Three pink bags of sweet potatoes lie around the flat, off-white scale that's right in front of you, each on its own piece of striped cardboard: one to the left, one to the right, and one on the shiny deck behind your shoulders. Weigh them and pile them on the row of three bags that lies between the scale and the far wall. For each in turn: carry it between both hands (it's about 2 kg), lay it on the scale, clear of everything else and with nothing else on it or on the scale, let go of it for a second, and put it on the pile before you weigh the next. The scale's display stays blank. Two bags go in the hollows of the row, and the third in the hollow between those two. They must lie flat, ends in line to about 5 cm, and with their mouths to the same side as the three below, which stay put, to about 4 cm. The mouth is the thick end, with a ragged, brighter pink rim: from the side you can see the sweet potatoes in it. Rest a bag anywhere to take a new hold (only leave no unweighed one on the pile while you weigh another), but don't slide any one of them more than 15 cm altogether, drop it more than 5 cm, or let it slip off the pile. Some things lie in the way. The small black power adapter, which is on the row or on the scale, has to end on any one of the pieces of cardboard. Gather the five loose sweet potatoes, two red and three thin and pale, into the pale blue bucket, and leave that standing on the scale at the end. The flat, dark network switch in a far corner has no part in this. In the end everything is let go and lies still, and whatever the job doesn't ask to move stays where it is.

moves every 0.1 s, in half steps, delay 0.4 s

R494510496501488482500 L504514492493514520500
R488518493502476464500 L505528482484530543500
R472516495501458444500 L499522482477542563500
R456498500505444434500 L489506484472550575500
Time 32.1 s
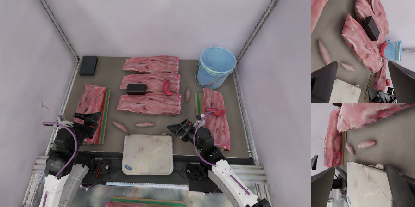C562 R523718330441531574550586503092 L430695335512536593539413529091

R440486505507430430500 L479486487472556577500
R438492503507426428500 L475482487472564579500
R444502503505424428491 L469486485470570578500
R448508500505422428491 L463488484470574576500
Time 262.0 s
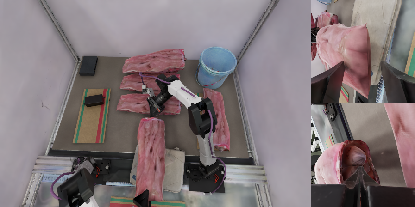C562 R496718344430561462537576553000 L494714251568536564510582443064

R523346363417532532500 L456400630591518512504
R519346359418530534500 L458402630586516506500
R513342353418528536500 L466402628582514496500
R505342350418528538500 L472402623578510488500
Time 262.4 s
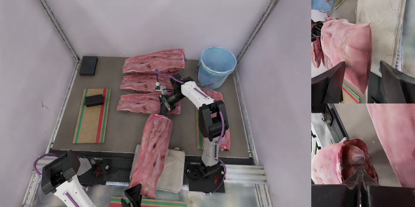C562 R510718346425561476547576545000 L484709257574540553496582443063

R497338344416526540500 L478404619571506481500
R486334340416526544500 L483402613565502473500
R476332339416524548500 L489402607558498465500
R468330337416524550500 L495402602552494459500
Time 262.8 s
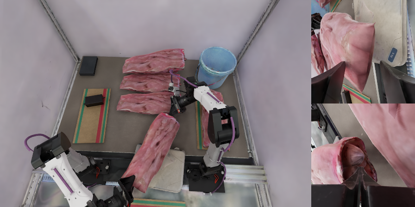C562 R521719346424564488555574539000 L477709265578546543482582445063

R458328338416522552500 L497398600544486454500
R448326336416520554500 L497394600538480450500
R434330337423514558500 L493394594534470448500
R424336337429508561500 L488396587529464445500
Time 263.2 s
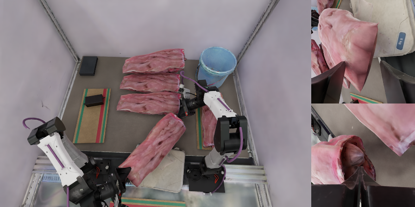C562 R532718343428569500565568533000 L471710274583547529470582452063

R418342330435504565500 L495388566531458446500
R416350326439504567500 L502378550534458448500
R417354318437506571500 L516370533532460448500
R421358318439508573500 L527360523525464443500
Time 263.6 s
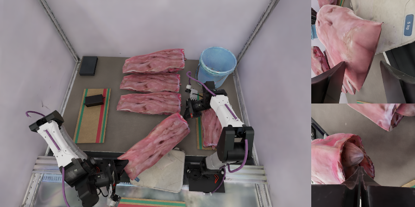C562 R538715340433574507572562530000 L467712282586545522467584457063

R425366317435510573500 L541350510513468433500
R425372317434512575500 L550342498501474428500
R427376319436516575500 L560344489492478426500
R426380325440518577500 L565348483488480426500
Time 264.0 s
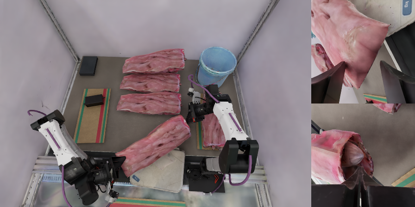C562 R541712333437577513576557531000 L463715287581551529457585469063

R426388335444522577500 L573352476480484427500
R422396346448522577500 L579354468474486425500
R417404360452524576500 L582358462468486421500
R414412370452524578500 L586364456462486420500
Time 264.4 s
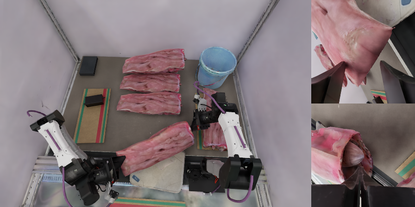C562 R546711324441579515580555525000 L463715287580552530453585476063

R408422380452522578500 L590370448456488418500
R407430390452522580500 L593376443450488414500
R401434401454520580500 L595386441448488414500
R400434409454520580500 L597396439446488415500
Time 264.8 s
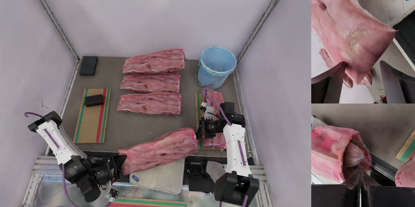C562 R550711314444580520583553519000 L464714289580553529450585482063

R394432415454520582500 L597406437446488415500
R390432419454520582500 L595416437444488415500
R394436421454518576500 L593438431444494425500
R400438423453514570500 L589460426445498435500
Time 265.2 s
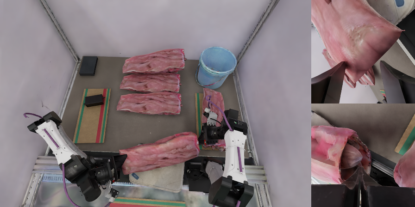C562 R553716309445581522583553514000 L464713289580552530450585485062

R429460443466510550500 L580492424448504452527
R458484462479506529500 L574524424451512470527
R489498484492504510500 L554552423453516486520
R516510507504504494500 L530592418456526506500
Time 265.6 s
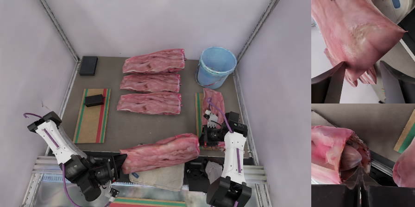C562 R553717308445581522584553514000 L464713290580551530450586487062

R513500517508506498500 L528578413456530506500
R511494529516506497500 L524554407456532508500
R511492529516506497500 L522554407456530510500
R511492529516506497500 L522552407456530510500
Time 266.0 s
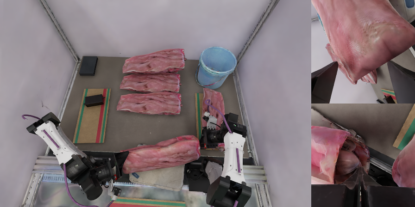C562 R554720304446583516584552512000 L466714292582545536458589485090

R511492529516506497500 L522552407456530510500
R511492529516506497500 L522552409457530512500
R509492530516506497500 L522552409457528512500
R509494530516504497500 L522552409456530510500
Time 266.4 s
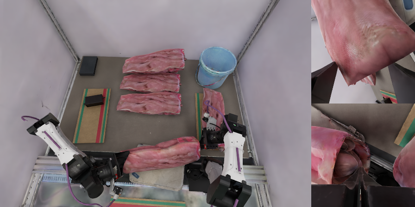C562 R554720304446583516584553512000 L466714292583543535459590486090

R509494530514504499500 L522552407456530510500
R507494528514502497500 L522552409456530510500
R507494524512502497500 L522552409457530512500
R505496520510500498500 L522552409457530512500
R505496514508500498500 L522552407457530512500
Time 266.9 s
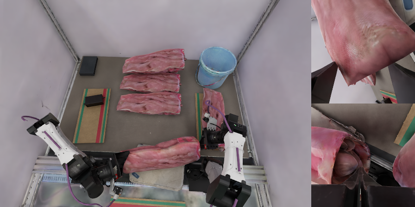C562 R554720304446583516584553510000 L467714292583543535459590486090

R502498508 L522552407457530512500
L522552407457530512500
L522552407457530512500
L522552407457530512500
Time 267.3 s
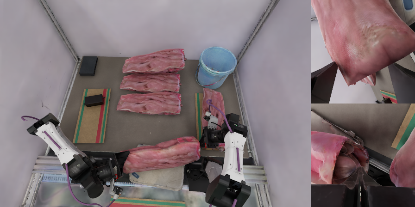C562 R554720307447582521585552512000 L467714292583543535459590486090

R500500500 L500500500500500500500
hold
L502502496
L511506475492508500500
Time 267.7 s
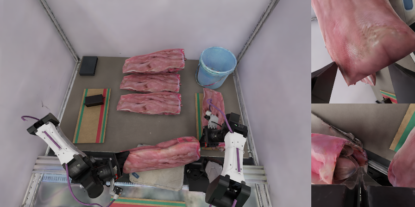C562 R555719308447582522585552513000 L467714292583543535459590486090

L520508461486510499500
L522508457484512495500
L524506457482512495500
L524506457480510493500
L522504461480508493500
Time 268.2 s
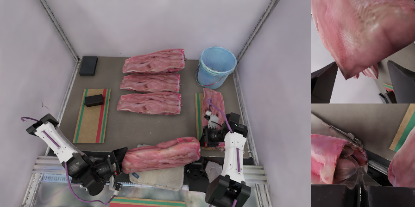C562 R555719308447582522585551512000 L464714297580543541457590490089

L520502465480508493500
L517502469480506493500
L515502475482506495500
L511502481486504497500
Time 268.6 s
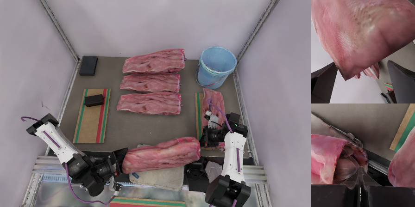C562 R555719308447582522585552512000 L464714296580543541456590492089

L507502488490504498500
L502502492
L500504496
hold
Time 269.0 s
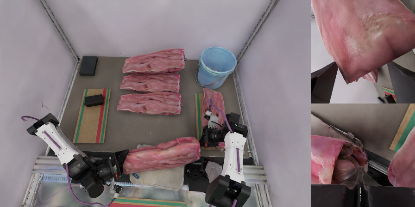C562 R555719308447582522585552512000 L466714294582542538459590488089

L494500508504500504500
L483496525514496507500
L478494533519494511500
L479494531518494509500
L481496531518494509500
L483496529518494505500
L483496529518494505500
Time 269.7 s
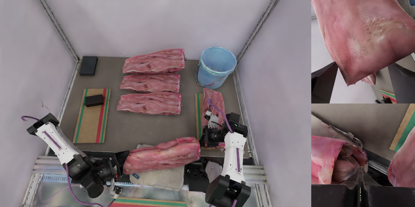C562 R555719308447582522585552512000 L466714293583543536460590486089

L483496529518494505500
L483496529518494505500
L485496527516494505500
L487496523514494503500
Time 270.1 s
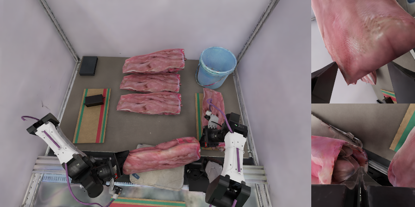C562 R555719308447582522585552512000 L466714293582544535458590486089

L493496516510494502500
L496496510506496498500
L500496504
L502496502
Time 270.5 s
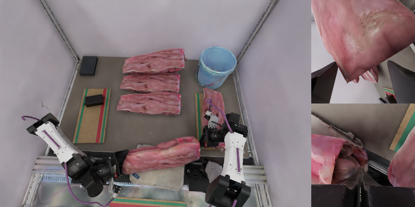C562 R555719308447582522585552512000 L465714295581545537456589490089

L502496500
L502496500
L502496500
L504496500
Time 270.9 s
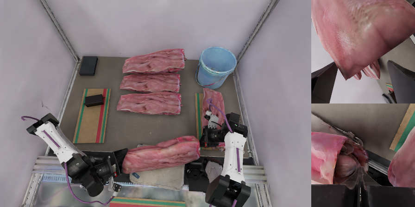C562 R555719308447582522585552512000 L464714296580545540454588493089

L504496498
L504496498
L504496498
L504496498
hold
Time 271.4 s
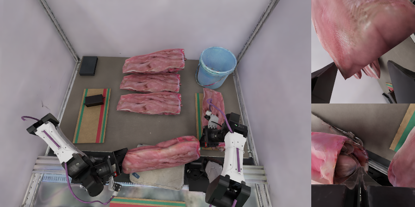C562 R555719308447582522585552512000 L464714297580544541454589493089

hold
R500498500
R500496500
R500494500
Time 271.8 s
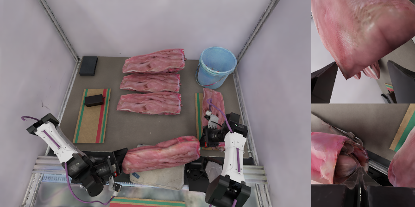C562 R555719308447582522585552512000 L464714296581543540456589492089

R500496500
hold
hold
hold
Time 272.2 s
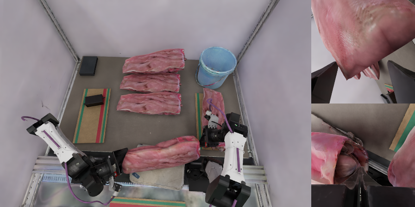C562 R555719308447582523585551512000 L464714296581543540456590492089

hold
L496502502500498502500
L492502506502498504500
L490502510
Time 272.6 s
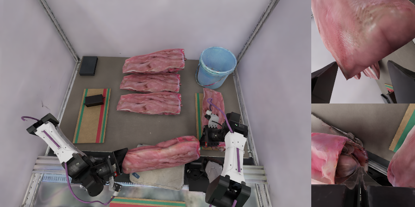C562 R555719308447582523585551513000 L464714296581543540456590492089

L487502513
L487502515502496502500
L485504515504496504500
L487504513504496504500
L487504513
L490504508
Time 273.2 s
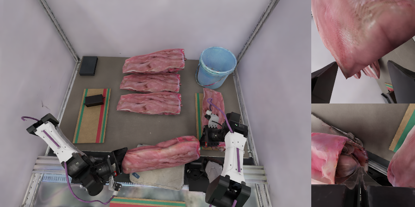C562 R555719308447582523585551513000 L463714297581543541456590492089

L492502506
L492504504
L494504504
L494502504
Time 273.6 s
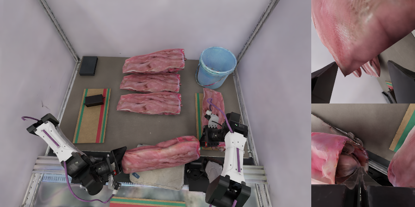C562 R555719308447582523585551513000 L462714298580543542455589493089

L496502502
hold
hold
hold
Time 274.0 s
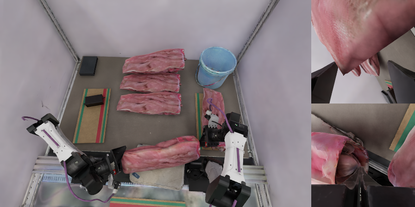C562 R555719308447582523585551513000 L462714299579544543455589493089

hold
hold
R514492501500504494500 L478510505501504528500
R530484505499506488500 L457522514505506558500
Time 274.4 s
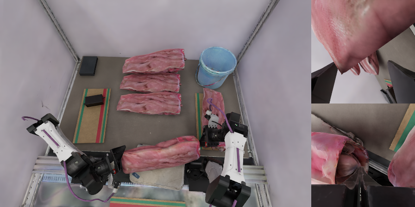C562 R555719308447582523585551513000 L461714300579544544455589492089

R537470514499510486500 L452480504500506576500
R537462524499512488500 L456438492492504582500
R532448547500508492500 L486404463486510577500
R527436567500504496500 L507400442483516571500
R521440567502502498500 L534428420483522565500
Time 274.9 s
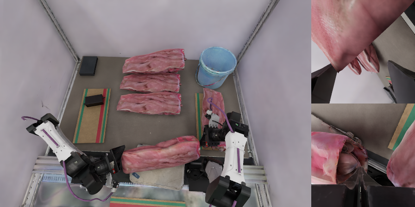C562 R556717309450583524586549512000 L459715301574551544445583495089

R515454557 L556452407483524561500
R505478528 L571488404483522553500
R502488510 L581510404482522547500
L582532406480522539500
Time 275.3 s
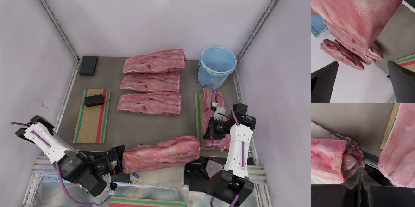C562 R562708317454585526589545510000 L460698295556573540423563491089

L584540408478522535500
L586548408473522529500
L590556410473520527500
L588566410471520527500
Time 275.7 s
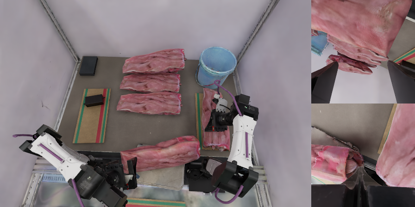C562 R563704322454585526589545510000 L474696280535587534408539496089

L586568412471522525500
L586568412471522525500
L586566410469522526500
L588570414469522526500
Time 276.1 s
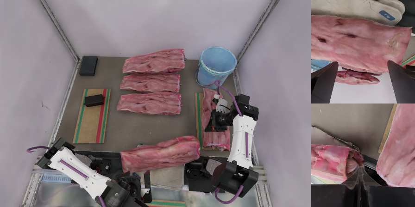C562 R563704322454585526589545509000 L485703270524593528403525500089

L584576420469520526500
L561570443475518523500
L542558460477514521500
L521530475481510513500
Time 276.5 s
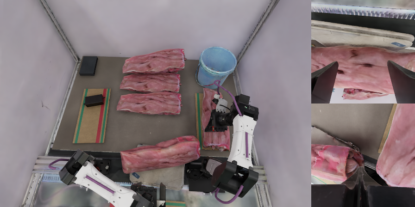C562 R563704322454585526589545509000 L498715259513597520401513505089

L511506479482508507500
L507494484484506503500
L505492484486506503500
L507492484486506503500
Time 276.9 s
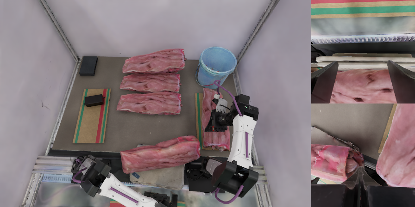C562 R563704322454585526589545509000 L508727252504599514401502510089

L505492486486506503500
L503494488488504503500
L498500494492502504500
hold
